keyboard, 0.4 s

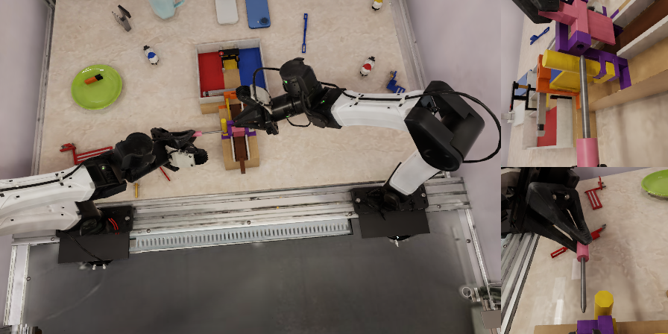R -32 771 341, -92 35 -17, -11 17 98, 10. L -156 800 315, 64 44 62, 7 78 -63, 12. Camera 912, 0 96 28, 100 0 0

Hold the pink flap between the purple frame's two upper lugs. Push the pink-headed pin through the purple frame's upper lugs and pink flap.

R> x10 L> d5 x12
